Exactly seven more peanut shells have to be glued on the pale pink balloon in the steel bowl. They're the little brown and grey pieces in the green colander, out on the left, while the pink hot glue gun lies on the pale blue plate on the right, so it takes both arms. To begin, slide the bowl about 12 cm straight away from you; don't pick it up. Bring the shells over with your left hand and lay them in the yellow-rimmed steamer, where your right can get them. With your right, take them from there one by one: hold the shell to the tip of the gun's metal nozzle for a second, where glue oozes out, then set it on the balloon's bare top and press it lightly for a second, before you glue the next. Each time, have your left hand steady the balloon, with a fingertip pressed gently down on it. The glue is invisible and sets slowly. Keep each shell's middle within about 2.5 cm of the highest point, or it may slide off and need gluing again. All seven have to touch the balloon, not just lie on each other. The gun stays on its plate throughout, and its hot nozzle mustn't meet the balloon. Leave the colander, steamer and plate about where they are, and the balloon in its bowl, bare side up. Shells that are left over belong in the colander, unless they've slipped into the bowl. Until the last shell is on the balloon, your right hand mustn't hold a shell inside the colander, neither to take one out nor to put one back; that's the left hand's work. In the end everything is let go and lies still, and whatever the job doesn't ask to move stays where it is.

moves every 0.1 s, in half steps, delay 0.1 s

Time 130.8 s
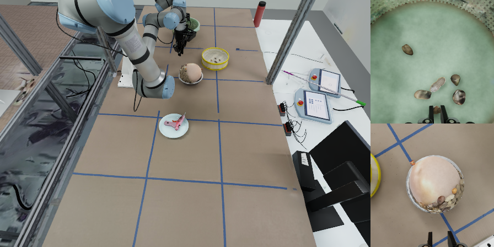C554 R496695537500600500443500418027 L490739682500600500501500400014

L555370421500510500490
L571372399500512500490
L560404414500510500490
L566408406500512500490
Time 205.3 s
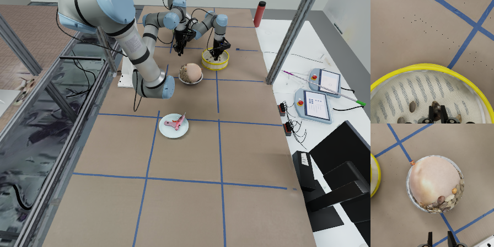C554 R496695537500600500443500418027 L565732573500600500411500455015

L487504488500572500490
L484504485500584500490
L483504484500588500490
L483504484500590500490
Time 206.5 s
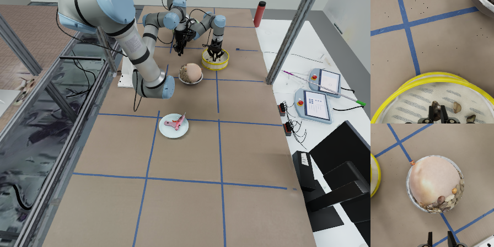C554 R496695537500600500443500418027 L562732570500600500405500532015

L495502496
L497502497
L497502497
hold
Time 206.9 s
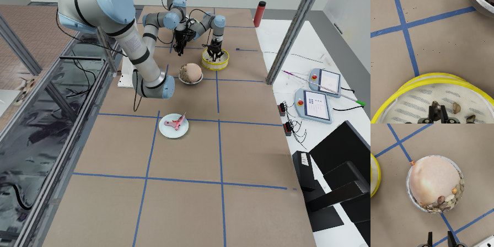C554 R496695537500600500443500418027 L561733570500600500406500534015

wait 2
L502508501
L502514501
L502518501
L502516501
L500516500
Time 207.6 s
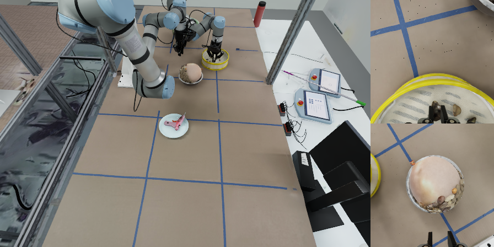C554 R496695537500600500443500418027 L561734570500600500406500533015

L501516498
L501516498
L501512498500500500514
L500508500500500500510
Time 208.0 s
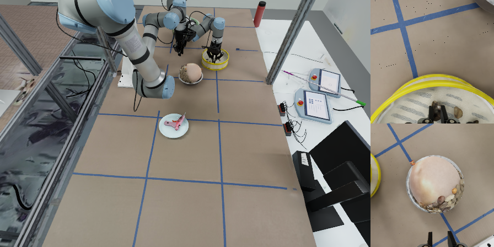C554 R496695537500600500443500418027 L561736570500600500406500533015

L502504501500500500510
L502502501500500500510
L502500501500500500505
hold
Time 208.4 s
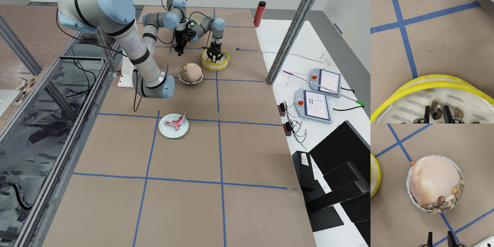C554 R496695537500600500443500418027 L561737570500600500406500533025

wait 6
L500480500
L500460500
L500460500
L502466501
L501480503
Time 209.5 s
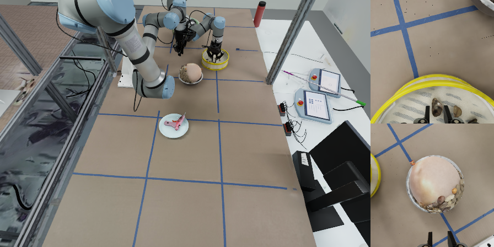C554 R496695537500600500443500418027 L561734570500600500406500533025

L501490503
L501496503
L499498502
hold
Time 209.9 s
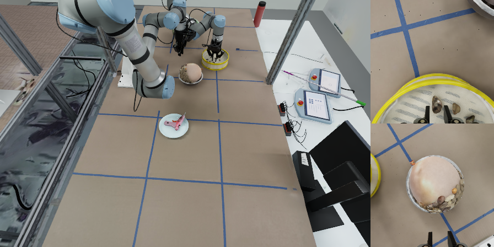C554 R496695537500600500443500418027 L561732570500600500406500533025

hold
L497500512500494500500
L495502535500480500500
L491502565500460500500
L484500595500442500500
L481498613500430500500
L478496614500428500500
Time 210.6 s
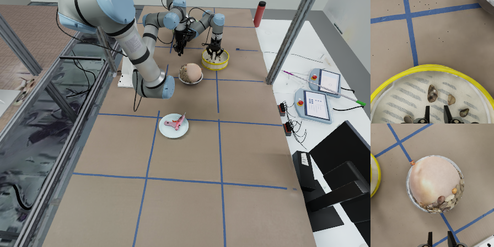C554 R496695537500600500443500418027 L560732576500600500402500520025

L479496595500440500500
L484496567500458500500
L491498539500474500500
L494500519500486500500
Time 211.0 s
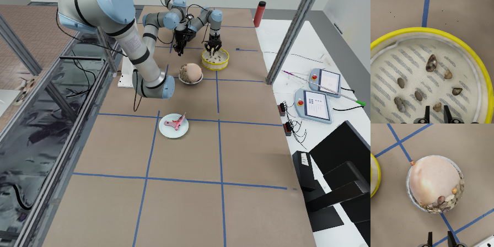C554 R496695537500600500443500418027 L558731588500600500400500495025

L498500510500494500500
hold
hold
hold
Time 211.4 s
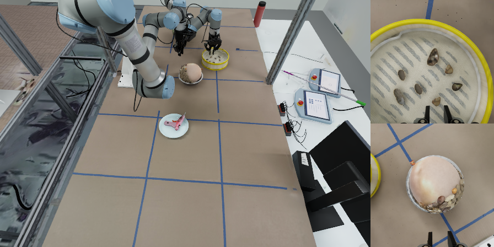C554 R496695537500600500443500418027 L557731590500600501400500490025

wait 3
L500504494498490499500
L499508491500482500500
L499508491500480500500
L500510489500476500500
L499512487500476500500
